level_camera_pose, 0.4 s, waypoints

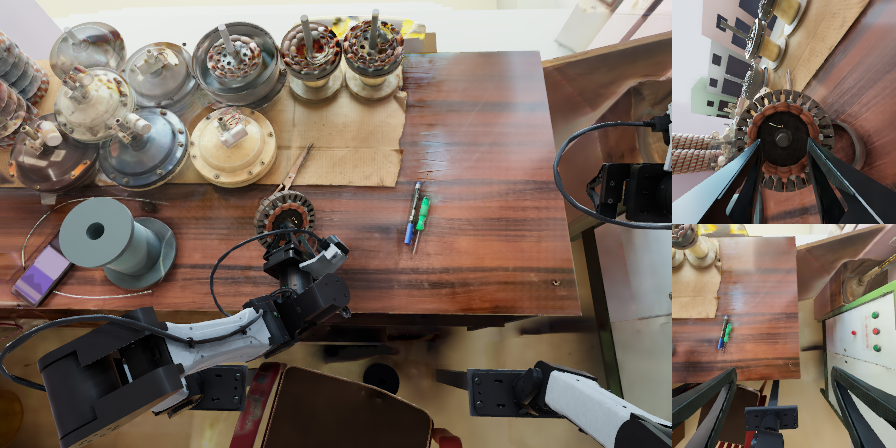R 371 531 213, 2 89 45, 100 -1 -3, 98. L -113 758 220, -14 35 93, 51 83 -23, 49. Camera 845, -4 95 30, 100 4 0
R593633303502589545600499497098 L472690305486535593551583477049

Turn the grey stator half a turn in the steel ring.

L476682296488535593554581477050
